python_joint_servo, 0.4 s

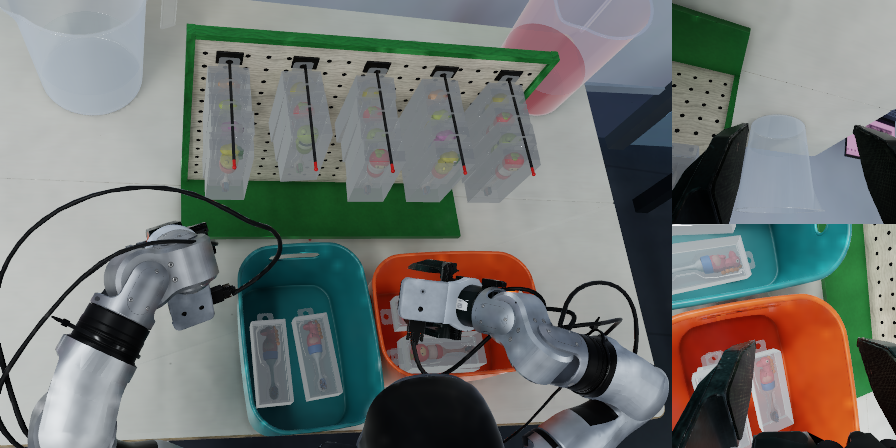R joints -102 -80 51 -42 64 75 37, 254 -92 202, 42 36 -83, 91 -10 41, 60. L joints -115 87 -87 0 9 -44 -76, 308 230 214, 43 18 -89, -36 93 1, 61. Camera 8 211 978, 39 -24 -89, -7 -97 23
right.servo_j([-1.772, -1.402, 0.893, -0.726, 1.123, 1.300, 0.640])
right.gripper.move(0.060)
left.servo_j([-2.012, 1.514, -1.513, -0.003, 0.149, -0.760, -1.330])
left.gripper.move(0.061)

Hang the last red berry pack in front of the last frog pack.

right.servo_j([-1.817, -1.687, 1.184, -0.672, 0.621, 0.943, 1.403])
left.gripper.move(0.060)
